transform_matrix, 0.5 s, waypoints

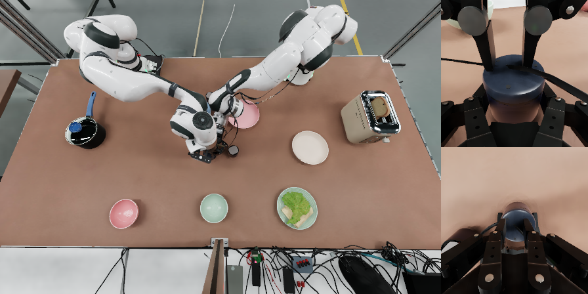R 549 -45 74, 2 -1 -100, -33 -94 0, 28. L 545 -50 22, 88 -31 -37, -33 -94 0, 60. Camera 822 24 940, -33 -1 -94, 0 100 -1
right matrix: 0.944 -0.328 0.017 0.549 -0.328 -0.945 -0.007 -0.045 0.018 0.001 -1.000 0.074; gripper: 0.028
left matrix: 0.347 -0.331 0.878 0.545 -0.125 -0.944 -0.306 -0.050 0.929 -0.004 -0.369 0.022; gripper: 0.060

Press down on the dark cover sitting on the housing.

right matrix: 0.948 -0.318 0.010 0.543 -0.318 -0.948 -0.009 -0.049 0.013 0.005 -1.000 0.080
left matrix: 0.353 -0.323 0.878 0.544 -0.119 -0.947 -0.300 -0.049 0.928 0.001 -0.372 0.023; gripper: 0.045
